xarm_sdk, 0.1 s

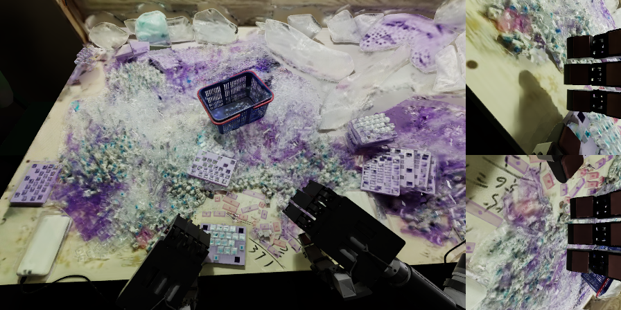R 327 -179 105, 1 85 -52, 99 5 11, 36, tips -22 92 161, -34 129 158, -38 149 133, -40 167 106. L 282 97 29, 19 -81 -56, -98 -15 -11, 31, tips -19 -100 155, -32 -131 149, -39 -149 123, -38 -168 97. Camera 215 1 619, 53 -3 -85, -3 -100 2
right.set_servo_cartesian([326.8, -179.2, 105.4, 168.5, -57.7, 102.8])
right.set_gripper_position(260)
right.move_thumb(-22.2, 92.2, 160.6)
right.move_index(-33.9, 129.2, 157.7)
right.move_middle(-38.2, 148.7, 132.5)
right.move_ring(-40.4, 167.0, 106.4)
left.set_servo_cartesian([282.2, 97.1, 28.6, -169.3, -55.4, -90.0])
left.set_gripper_position(218)
left.move_thumb(-19.3, -99.9, 155.3)
left.move_index(-32.4, -131.0, 148.9)
left.move_middle(-39.3, -148.5, 122.9)
left.move_ring(-38.4, -167.6, 97.1)

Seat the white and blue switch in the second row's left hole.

right.set_servo_cartesian([326.8, -179.2, 105.3, 168.6, -57.7, 102.7])
right.set_gripper_position(253)
right.move_thumb(-22.1, 92.2, 160.6)
right.move_index(-33.8, 129.2, 157.6)
right.move_middle(-38.3, 148.4, 132.3)
left.set_servo_cartesian([283.2, 97.7, 28.5, -169.2, -55.5, -90.2])
left.set_gripper_position(212)
left.move_thumb(-19.7, -99.6, 155.8)
left.move_index(-32.4, -130.7, 148.6)
left.move_middle(-39.4, -148.1, 122.6)
left.move_ring(-38.5, -167.4, 97.0)
